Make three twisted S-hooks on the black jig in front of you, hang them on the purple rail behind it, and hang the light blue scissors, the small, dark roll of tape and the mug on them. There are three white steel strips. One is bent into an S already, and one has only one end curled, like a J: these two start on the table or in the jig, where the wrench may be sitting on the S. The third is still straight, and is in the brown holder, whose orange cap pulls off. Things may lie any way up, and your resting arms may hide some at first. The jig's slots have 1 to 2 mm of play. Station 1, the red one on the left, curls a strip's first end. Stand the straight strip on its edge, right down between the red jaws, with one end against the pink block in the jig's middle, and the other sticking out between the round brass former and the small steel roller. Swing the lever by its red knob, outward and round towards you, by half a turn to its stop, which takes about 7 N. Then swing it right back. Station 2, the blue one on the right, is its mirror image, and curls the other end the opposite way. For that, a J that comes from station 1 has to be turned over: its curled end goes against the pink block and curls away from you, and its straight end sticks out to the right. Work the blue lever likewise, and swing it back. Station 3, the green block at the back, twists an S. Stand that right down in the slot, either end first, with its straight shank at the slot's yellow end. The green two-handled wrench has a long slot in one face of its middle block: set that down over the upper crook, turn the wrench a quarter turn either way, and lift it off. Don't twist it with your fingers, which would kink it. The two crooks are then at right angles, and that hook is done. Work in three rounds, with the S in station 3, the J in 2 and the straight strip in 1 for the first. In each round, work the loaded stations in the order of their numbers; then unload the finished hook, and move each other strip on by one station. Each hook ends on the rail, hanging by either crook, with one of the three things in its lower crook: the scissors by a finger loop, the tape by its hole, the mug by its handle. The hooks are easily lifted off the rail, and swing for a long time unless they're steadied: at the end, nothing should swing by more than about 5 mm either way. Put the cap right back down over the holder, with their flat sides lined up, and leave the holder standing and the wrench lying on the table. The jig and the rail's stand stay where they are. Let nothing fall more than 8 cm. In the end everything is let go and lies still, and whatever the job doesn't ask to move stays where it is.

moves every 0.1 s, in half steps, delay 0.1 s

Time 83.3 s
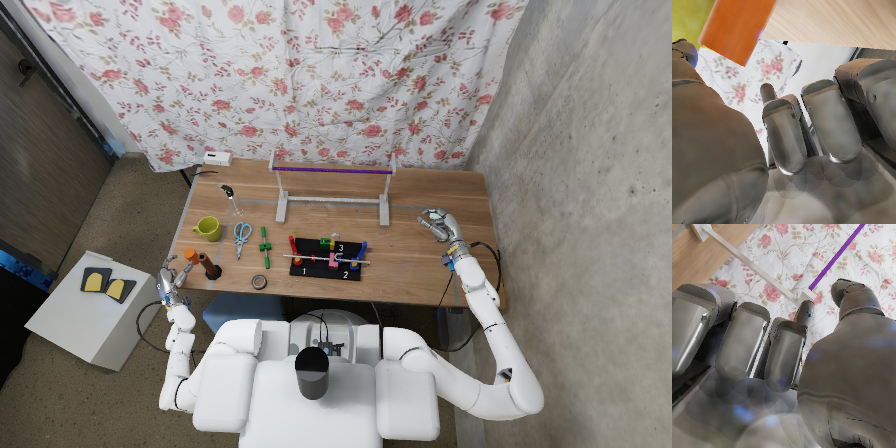C558 R577765422416528546447469421022e613744275 L344833409528551581406500533063e392777280

L499498507
L502498504
L502500504
L502500504
L502498504
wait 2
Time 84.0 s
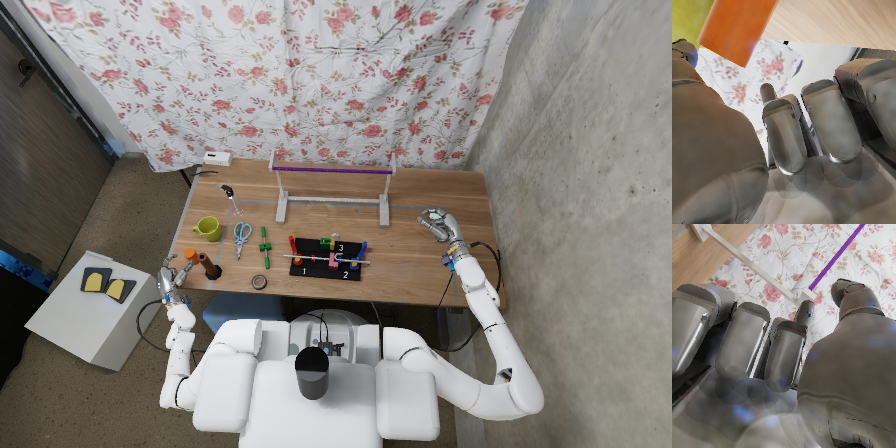C558 R577765422416528546447469421022e613744275 L344833410529550581406500533063e392777282

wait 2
L504508511
L508514522500502500500
L506510518
L506508518501502498500
